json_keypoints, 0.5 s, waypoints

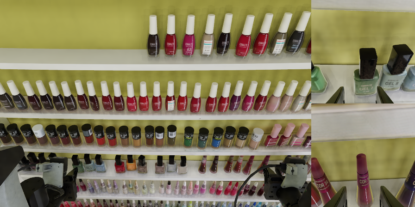R 452 -361 -70, 98 1 -21, 1 -100 -1, 35. L 442 274 -85, 95 -2 -31, -2 -100 1, 33. Camera 66 -16 503, 77 3 -63, 2 -100 -1
{"right": {"points": [335.0, -361.5, -45.1, 452.2, -333.2, -69.9, 452.5, -387.9, -70.5]}, "left": {"points": [327.9, 276.3, -48.5, 441.6, 247.1, -84.9, 442.7, 300.0, -85.3]}}

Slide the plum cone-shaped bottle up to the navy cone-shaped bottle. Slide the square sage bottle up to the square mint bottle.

{"right": {"points": [334.9, -361.1, -45.5, 452.4, -332.8, -69.7, 452.4, -388.3, -70.8]}, "left": {"points": [334.6, 268.8, -49.8, 449.2, 240.8, -84.5, 449.6, 294.4, -84.9]}}
